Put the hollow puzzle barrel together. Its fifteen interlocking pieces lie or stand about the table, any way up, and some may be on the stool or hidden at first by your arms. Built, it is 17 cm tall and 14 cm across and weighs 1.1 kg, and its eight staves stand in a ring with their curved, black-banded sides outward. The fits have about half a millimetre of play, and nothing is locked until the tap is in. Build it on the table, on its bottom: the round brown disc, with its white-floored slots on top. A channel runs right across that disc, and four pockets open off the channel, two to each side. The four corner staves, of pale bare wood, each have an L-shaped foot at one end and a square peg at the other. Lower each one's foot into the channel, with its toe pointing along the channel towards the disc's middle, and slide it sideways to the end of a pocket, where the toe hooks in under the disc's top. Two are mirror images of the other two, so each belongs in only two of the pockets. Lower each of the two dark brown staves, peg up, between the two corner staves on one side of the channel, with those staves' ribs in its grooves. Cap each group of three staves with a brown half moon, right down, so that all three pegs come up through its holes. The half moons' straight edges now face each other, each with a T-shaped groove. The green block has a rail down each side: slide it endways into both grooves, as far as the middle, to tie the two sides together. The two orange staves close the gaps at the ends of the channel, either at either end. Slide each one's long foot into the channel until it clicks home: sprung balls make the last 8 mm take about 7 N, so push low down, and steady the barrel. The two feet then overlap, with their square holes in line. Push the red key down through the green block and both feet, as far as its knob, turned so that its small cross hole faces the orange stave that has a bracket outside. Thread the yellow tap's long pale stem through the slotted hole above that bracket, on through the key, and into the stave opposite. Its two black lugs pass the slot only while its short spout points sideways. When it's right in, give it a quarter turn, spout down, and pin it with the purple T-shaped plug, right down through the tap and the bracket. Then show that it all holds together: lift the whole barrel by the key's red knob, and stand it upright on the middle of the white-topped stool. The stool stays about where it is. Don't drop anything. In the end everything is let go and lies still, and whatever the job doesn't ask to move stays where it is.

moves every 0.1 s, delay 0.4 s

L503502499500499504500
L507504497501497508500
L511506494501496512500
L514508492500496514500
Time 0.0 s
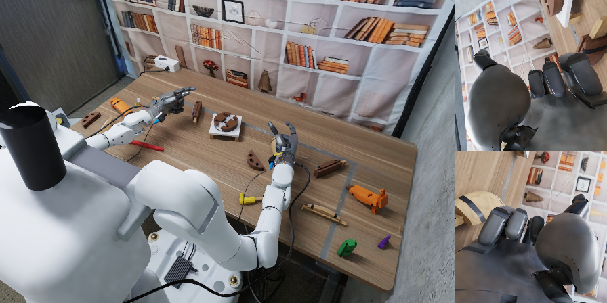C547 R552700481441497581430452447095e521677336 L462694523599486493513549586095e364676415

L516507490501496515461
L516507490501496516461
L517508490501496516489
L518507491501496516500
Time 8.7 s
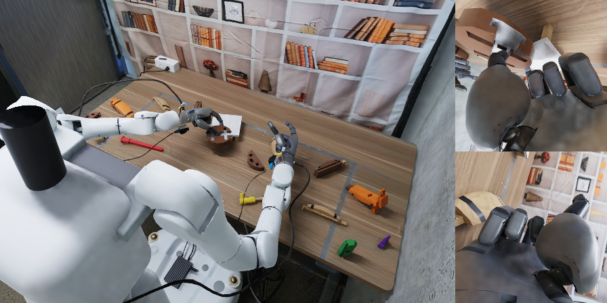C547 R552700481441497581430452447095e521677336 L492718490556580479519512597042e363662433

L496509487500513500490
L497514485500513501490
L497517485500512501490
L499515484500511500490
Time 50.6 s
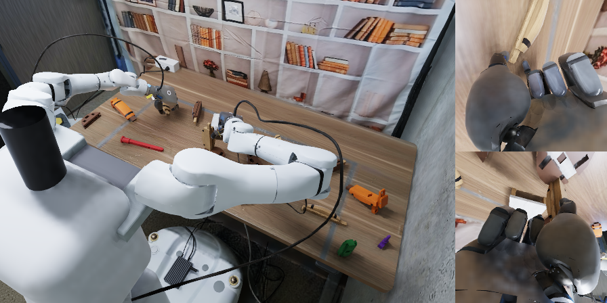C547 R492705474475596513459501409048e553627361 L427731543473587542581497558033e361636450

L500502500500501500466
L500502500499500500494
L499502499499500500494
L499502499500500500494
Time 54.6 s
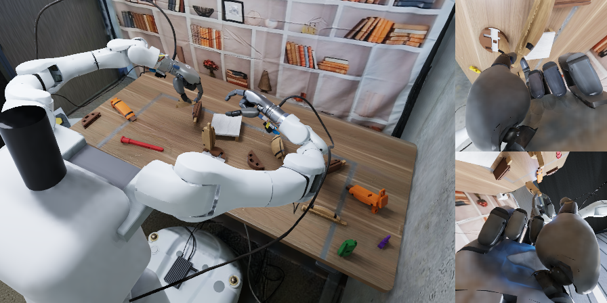C547 R505667470415551513502528404052e546640367 L468680494502598481579510560008e356626451

R503494500504502501500 L523471483493505496494
L523471482493505496494
R501502500e497508498 L523471482494505496494
R501502500e496509498 L523471482494506496494
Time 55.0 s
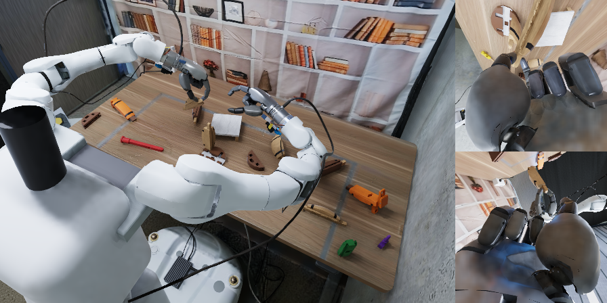C547 R507661469413545521499540408052e543644368 L477671486504595469583514554008e362625454

L523471482493506496494
L523471482493506497494
L523472481494507497494
L522473483495507497494
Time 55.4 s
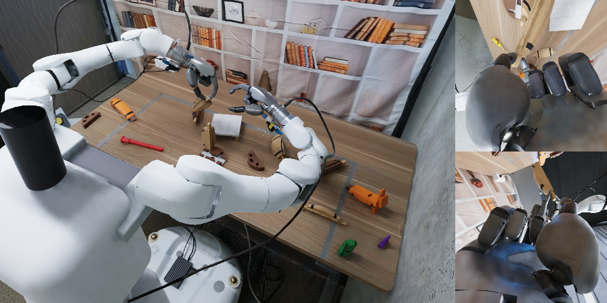C547 R508661469413544522498541409052e543645367 L485663477505591458587516546008e369625456

L519477486495505497494
Re495508499 L515481490496504497494
Re495508499 L512484491497504498494
L511485493498503498494
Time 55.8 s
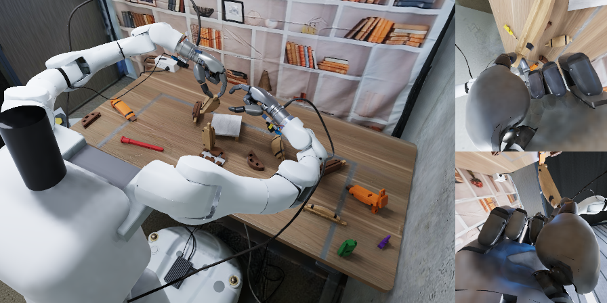C547 R508661469413544522498540409052e542646366 L493654469503586448592518535008e378624458

L509486494498502498494
L507488496
L507489497499502499494
L507488497e510501500
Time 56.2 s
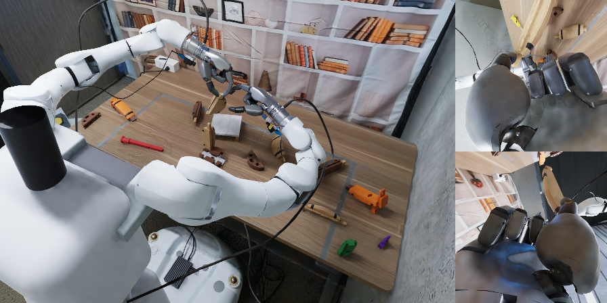C547 R507661469413544522497540409052e542648366 L497650465501583444594518529008e384624459

Re495507500 L507488496499502498494
Re494508500 L507488496498501497494
L505492498
L503494500
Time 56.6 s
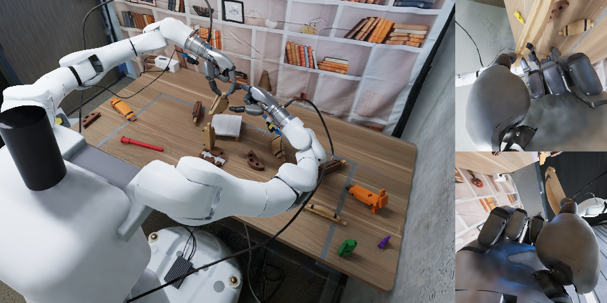C547 R508661469413545522497540409052e541648366 L499648462499582442595519526008e387623459

L502494500
L502494500
L502494501
L502494501
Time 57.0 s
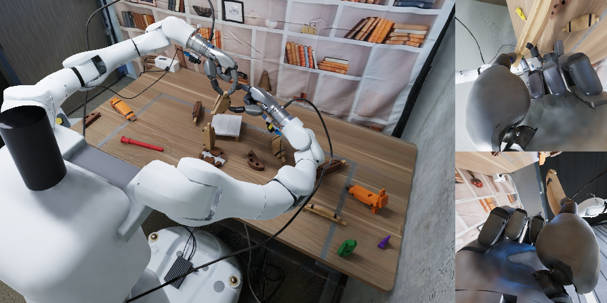C547 R507661469413544522498540409052e540650365 L500646461500581441595518525008e389624459

L502495501
L501497500
L501498500
hold
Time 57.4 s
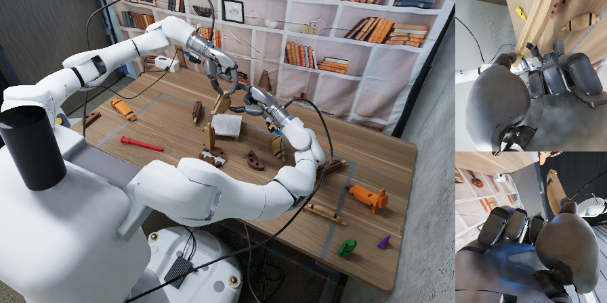C547 R508661469413545522497540409052e540650365 L500646461500581441595517525008e389624459

hold
hold
hold
hold
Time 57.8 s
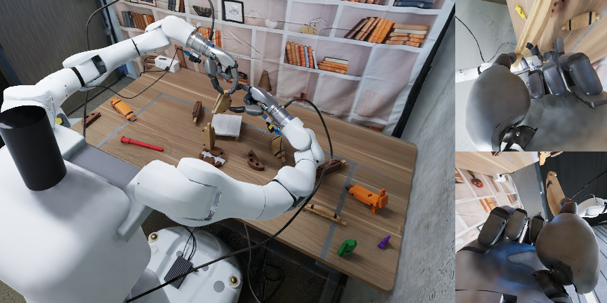C547 R508661469413545522498540409052e540650365 L501645461501581441595517525008e389624459

R493506501
R486512501498501500500
R489508500
R491506499
R491505502
R490506502
R491504502
R493503502
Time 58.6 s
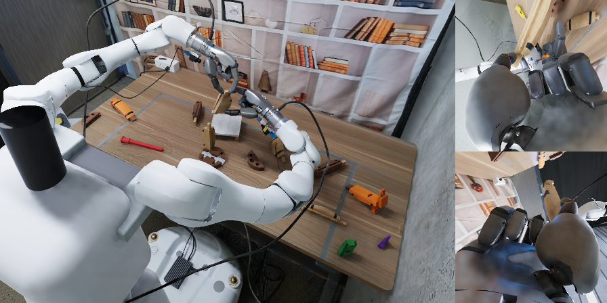C547 R503665470414545522497539408052e540652363 L501645461501581441595517525008e389624459

R493502502
R495502502e495507498
R495502501e495507498
R495502502
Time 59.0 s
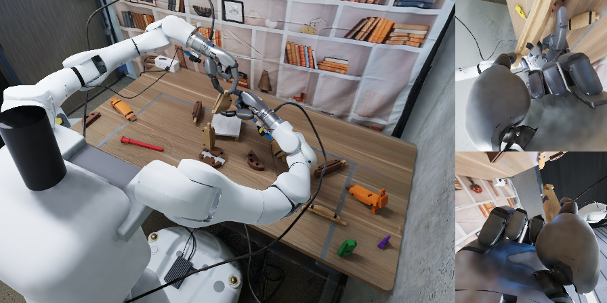C547 R499667470414545522497539408052e539653362 L501645461501581441595517525008e389624459

R496502502
R498500501500500500460
R500499500500500500460
R501499500500500500472
